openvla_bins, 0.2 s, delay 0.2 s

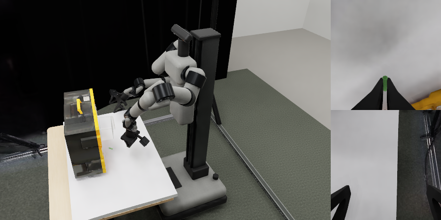R -354 -20 1928, -74 64 21, -40 -66 63, 89. L -205 200 1614, -18 75 63, -44 51 -74, 4. Base. Camera 1137, 0 -83 -56

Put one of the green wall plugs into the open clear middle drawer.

128 128 128 128 128 128 253 124 96 114 128 104 111 0 128 128 128
